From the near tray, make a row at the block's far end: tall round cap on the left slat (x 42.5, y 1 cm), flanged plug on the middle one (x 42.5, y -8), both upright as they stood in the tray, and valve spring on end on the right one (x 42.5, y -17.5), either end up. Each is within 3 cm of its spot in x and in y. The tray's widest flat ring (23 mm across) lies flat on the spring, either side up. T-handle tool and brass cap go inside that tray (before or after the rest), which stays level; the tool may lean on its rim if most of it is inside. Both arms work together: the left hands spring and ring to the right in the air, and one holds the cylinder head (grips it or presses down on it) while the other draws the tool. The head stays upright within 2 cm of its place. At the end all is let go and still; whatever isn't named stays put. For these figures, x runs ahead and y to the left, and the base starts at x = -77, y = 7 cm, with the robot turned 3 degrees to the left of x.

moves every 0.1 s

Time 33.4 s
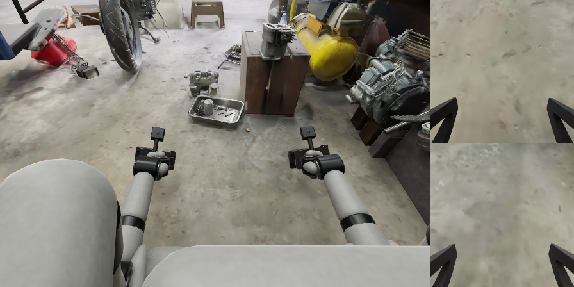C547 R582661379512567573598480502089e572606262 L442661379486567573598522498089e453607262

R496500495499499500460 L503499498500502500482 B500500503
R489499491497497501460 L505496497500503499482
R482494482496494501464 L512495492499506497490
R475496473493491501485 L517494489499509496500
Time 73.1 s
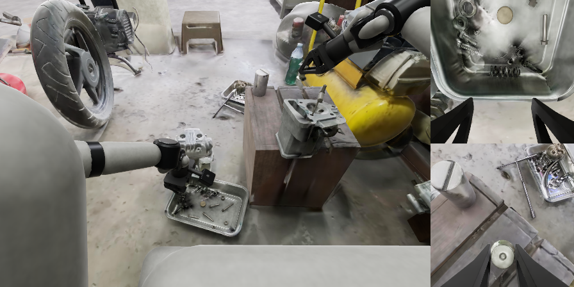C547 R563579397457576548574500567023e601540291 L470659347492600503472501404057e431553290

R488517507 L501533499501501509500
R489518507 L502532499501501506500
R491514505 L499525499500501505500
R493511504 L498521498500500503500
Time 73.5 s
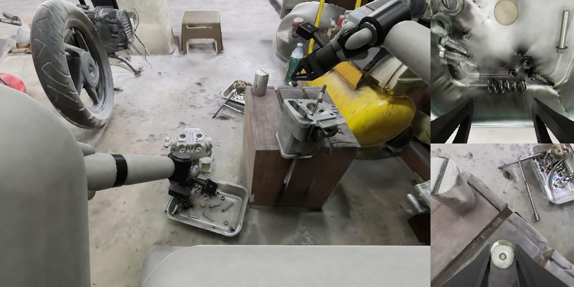C547 R559586400456576547574501568023e598544293 L469670348484599505471500404057e438561293

R495510504 L499517499
R495509504 L498516498
R495508503 L500513500
R496506502 L502507501
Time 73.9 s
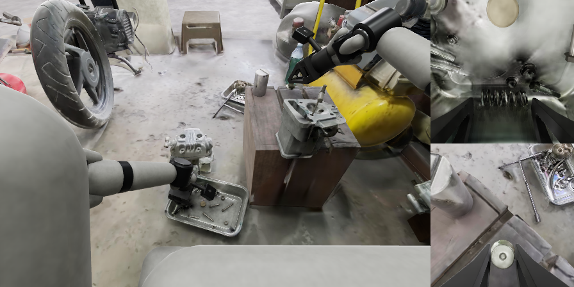C547 R558589401456576547574500568023e597545294 L468676347482598505472499404057e440564293

R498505501 L502506500
R498506501 L500505500
R498508501 L499506500
R498508501 L500505500
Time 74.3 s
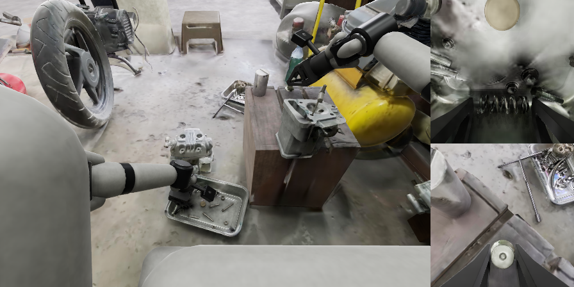C547 R558591401456576548574500567023e596546295 L468678347483598505472499404057e441566293

R498506500 L501503501
R498504501
R498502501501500500516 L501500500500501500477
R498501501501500500516 L501500500500501500477
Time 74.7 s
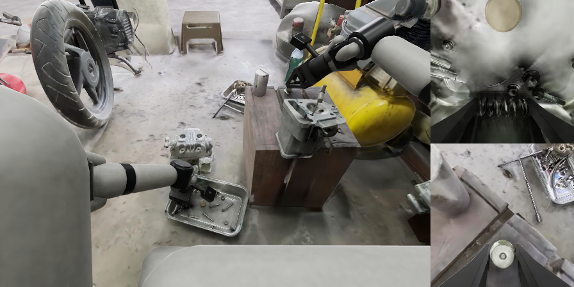C547 R558592401456576548574500567025e596547295 L468678347483598505472500404047e441566293

R498500500500500500512 L501500500500501500488
R498499500 L501500500499500500490
L501500500500500500490
L500500499500500500490
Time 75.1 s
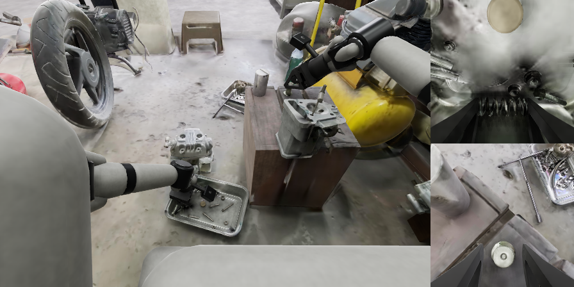C547 R558592401456576548574500568037e596547295 L468678347483598505471500404046e441566293

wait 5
R502497498 L501498500
R504492496 L501495500
R508482489 L504484499499501498490
R513474483500500501500 L503475498499501496490
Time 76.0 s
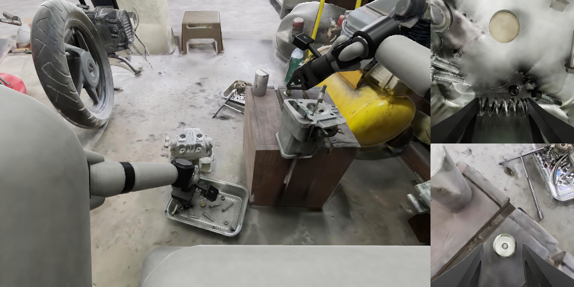C547 R559591398456577546574502567037e598546293 L471675347486599505470501405046e439564292

R516472478499499502500 L503467498500501493490
R520475476497499502500 L504465495499502492490
R519481476496499502500 L504471492499502492490
R516485473495499504500 L507473489499502491490
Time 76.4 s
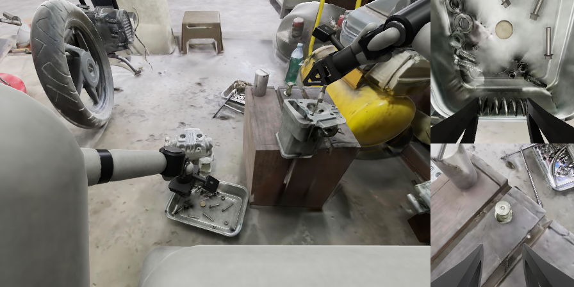C547 R568583390454577544575507566037e606541286 L474662345497600505468504405046e432555290

R516487470495498505500 L512473485499502490490
R520488468494498505500 L514471484499502489490
R513496478495499503500 L508482490499502493490
R511495478496498503500 L508484487499502494490
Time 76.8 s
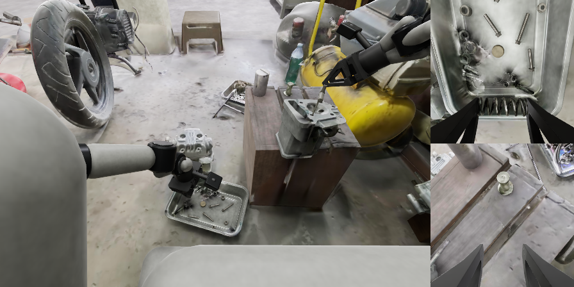C547 R576580381451578539575515565037e612535278 L479653340510599503466507406046e426548286

R511491473495497505500 L515481482499502491490
R517491467494498505500 L521476477499502488490
R514492479497499502500 L511485485500501493490
R510493478496498503500 L511485484499502493490
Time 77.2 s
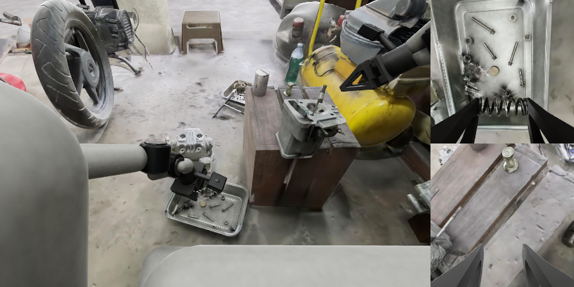C547 R583578372447578534574523563037e616530271 L485646334522597502464510407046e422544283

R511492473494497505500 L517480481499502491490
R516491468494497505500 L522476478499503489490
R512492478497498503500 L512485485500502493490
R508494477496498503500 L513485485499501493490
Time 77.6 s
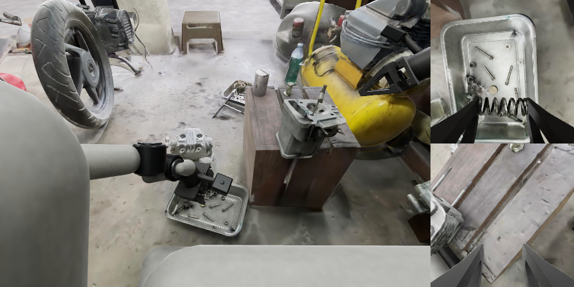C547 R590575363442577528572531562037e618524264 L492639327534594501463514408046e419541279

R508494471494497505500 L518482481499502490490
R512494466493497506500 L525477478499503488490
R509496477495499503500 L513487485499501493490
R501503476494498504500 L517488487499501493490
